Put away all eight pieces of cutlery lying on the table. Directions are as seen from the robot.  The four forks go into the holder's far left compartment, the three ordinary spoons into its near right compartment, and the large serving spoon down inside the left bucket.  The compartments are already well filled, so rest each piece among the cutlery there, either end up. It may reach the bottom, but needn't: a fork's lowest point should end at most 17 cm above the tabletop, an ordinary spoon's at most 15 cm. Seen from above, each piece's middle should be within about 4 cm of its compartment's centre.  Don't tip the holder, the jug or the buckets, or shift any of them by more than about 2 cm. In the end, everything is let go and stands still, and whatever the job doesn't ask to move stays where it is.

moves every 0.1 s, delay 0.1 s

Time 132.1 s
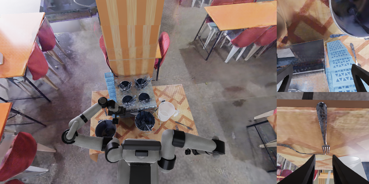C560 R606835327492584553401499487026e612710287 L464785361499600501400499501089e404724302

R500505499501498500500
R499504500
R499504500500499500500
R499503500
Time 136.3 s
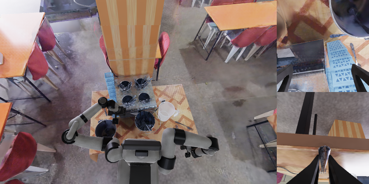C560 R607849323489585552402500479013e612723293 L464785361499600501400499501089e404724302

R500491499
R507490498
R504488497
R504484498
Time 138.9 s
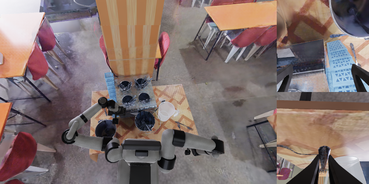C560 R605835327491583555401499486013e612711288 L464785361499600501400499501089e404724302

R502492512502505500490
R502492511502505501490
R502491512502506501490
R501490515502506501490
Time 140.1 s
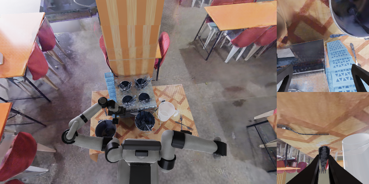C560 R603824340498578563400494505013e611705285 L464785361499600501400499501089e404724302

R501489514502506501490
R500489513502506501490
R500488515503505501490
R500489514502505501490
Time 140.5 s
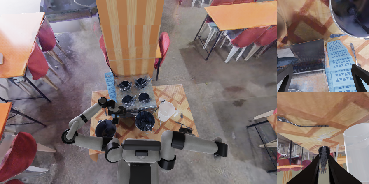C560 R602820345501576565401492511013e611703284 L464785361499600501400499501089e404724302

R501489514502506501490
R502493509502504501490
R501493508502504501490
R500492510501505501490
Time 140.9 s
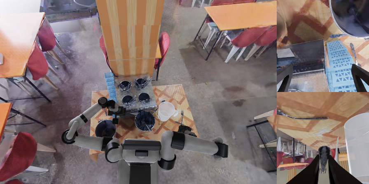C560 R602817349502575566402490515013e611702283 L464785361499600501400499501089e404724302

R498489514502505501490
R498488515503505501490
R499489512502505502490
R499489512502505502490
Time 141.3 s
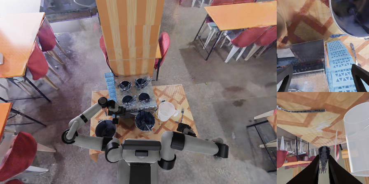C560 R600814353505573568403487520013e610701283 L464785361499600501400499501089e404724302

R500488514502505501490
R499489513502505502490
R500493509501503501490
R500493508501503501490
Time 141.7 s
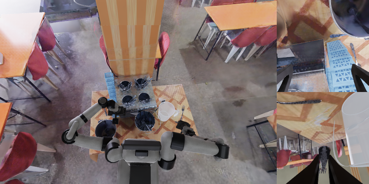C560 R599809357506572569404484525013e610700282 L464785361499600501400499501089e404724302

R498492509501504501490
R497489513502505502490
R497489513502504502490
R497490512501504502490
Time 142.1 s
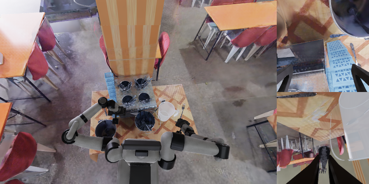C560 R598806361507571570406482528013e610699282 L464785361499600501400499501089e404724302

R496490512501504502490
R496489513501505502490
R497489512501505502490
R497493508501503501490
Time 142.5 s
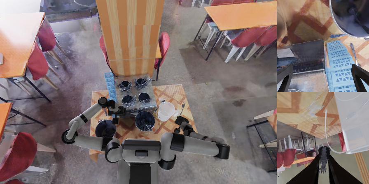C560 R596802365509570571408479533013e610699282 L464785361499600501400499501089e404724302

R497494508501502501490
R496493510501503502490
R494490513501503503490
R493490513501503503490
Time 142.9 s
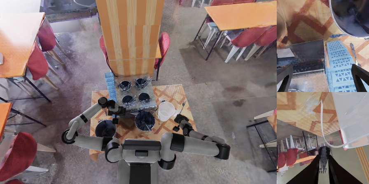C560 R595800368510569571410476536013e610698282 L464785361499600501400499501089e404724302

R493491512501504502490
R492491512501504502490
R492490512501503503490
R493490513501503503490
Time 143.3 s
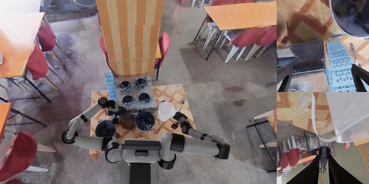C560 R593796372511569571412473540013e610698282 L464785361499600501400499501089e404724302

R496493509
R493494509501502502490
R492494510500503502490
R490491512501503503490
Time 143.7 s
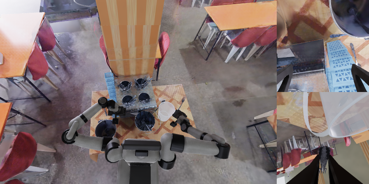C560 R591794375512569572414471542013e610698283 L464785361499600501400499501089e404724302

R490490513501502503490
R491492512500502503490
R491491512501503503490
R489492511501503503490
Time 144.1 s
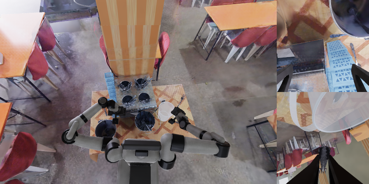C560 R588790379511568572416467544013e610698285 L464785361499600501400499501089e404724302

R490493511500503503490
R494493510
R493493509
R492494508500502502490
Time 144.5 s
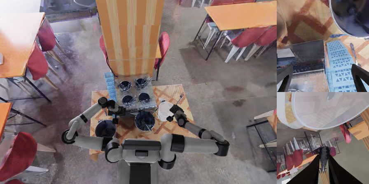C560 R585788382511568572419465546013e610698286 L464785361499600501400499501089e404724302

R489492511500503503490
R488492512500503504490
R489492512500502503490
R489491511500502503490
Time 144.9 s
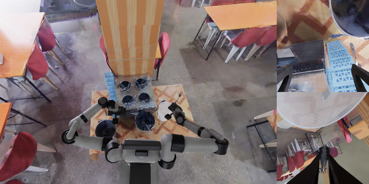C560 R582785386511569572421462548013e610698288 L464785361499600501400499501089e404724302

R489492511500502503490
R488492511500502503490
R493495507
R492495507500502502490
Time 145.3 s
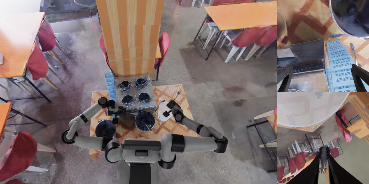C560 R578782390510569571423460550013e609699291 L464785361499600501400499501089e404724302

R491494509499503503490
R488492511500502503490
R487491511500502503490
R488493509499503504490
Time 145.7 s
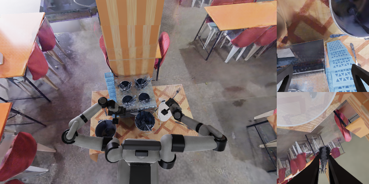C560 R575780393510570571426458552013e609699293 L464785361499600501400499501089e404724302

R487492511500502504490
R488492510500502503490
R488494510499502503490
R493495507
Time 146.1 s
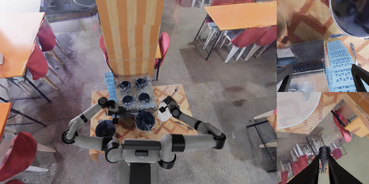C560 R571778396508571570429455554013e609700296 L464785361499600501400499501089e404724302

R492495507500502502490
R491495507499503502490
R488492510499502503490
R487492510499502504490
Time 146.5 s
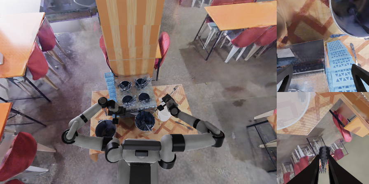C560 R567776398508572569431453556013e608701298 L464785361499600501400499501089e404724302

R489494510499502503490
R489494509499502503490
R489493510499502503490
R489493510499503503490
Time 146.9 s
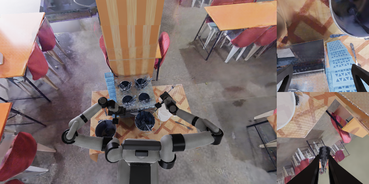C560 R562773402506573569434451557013e608702301 L464785361499600501400499501089e404724302

R493496507499502502490
R492496506499502503490
R492495507499502503490
R488493509499502503490
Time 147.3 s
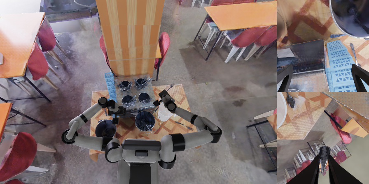C560 R559771404505573568437449559013e607703304 L464785361499600501400499501089e404724302

R487494508498502503490
R487493509498503504490
R488493509499503504490
R488494508499502503490
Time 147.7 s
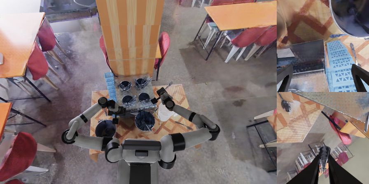C560 R555768407503575567441448561013e606704308 L464785361499600501400499501089e404724302

R488495508498502503490
R492496506498502503490
R492495506499502503490
R491495506498502503490
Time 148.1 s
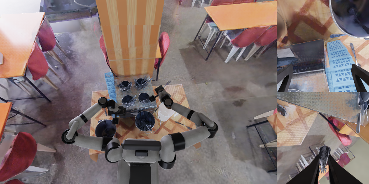C560 R551766410501576565443447563013e604705311 L464785361499600501400499501089e404724302

R487493508498502504490
R486493507498502504490
R487494507498502504490
R487494507498502504490
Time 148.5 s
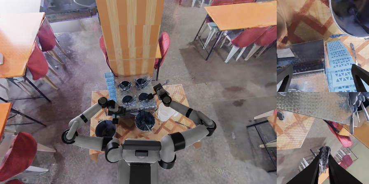C560 R546764412499577564447445565013e603705314 L464785361499600501400499501089e404724302

R488493508498503504490
R487494507498502503490
R491496505498501502490
R491495504498502503490e497507507
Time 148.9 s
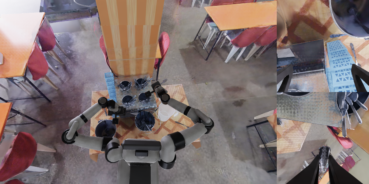C560 R542762415497578563450445567013e601707317 L464785361499600501400499501089e404724302

R490495505498503504490e496508508
R486496506497502505490
R484499504496501504490
R486497505497502504490
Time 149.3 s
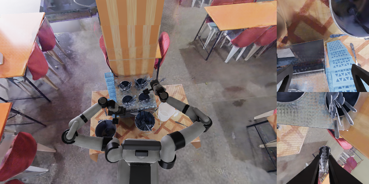C560 R538758417495579561454444569013e599708320 L464785361499600501400499501089e404724302

R485495505497502505490
R486495505497502505490
R487495506497502504490
R491498503497502503490
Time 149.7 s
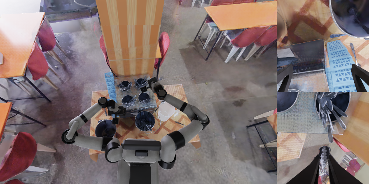C560 R533756420492580559458443571013e597709324 L464785361499600501400499501089e404724302

R490497503497502503490
R489496504497502504490
R486494505497502505490
R485494504497502505490
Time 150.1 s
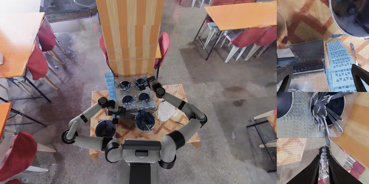C560 R529755421490581557462444573013e595710327 L464785361499600501400499501089e404724302

R485495504496502505490
R485495505496502505490
R485494505497502505490
R485494504497502505490
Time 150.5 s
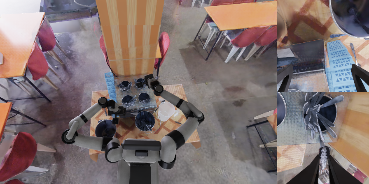C560 R524752423486582555467444576013e591711330 L464785361499600501400499501089e404724302

R490496502497501503490
R490496502497501504490
R488495503497501505490
R485494504496502505490
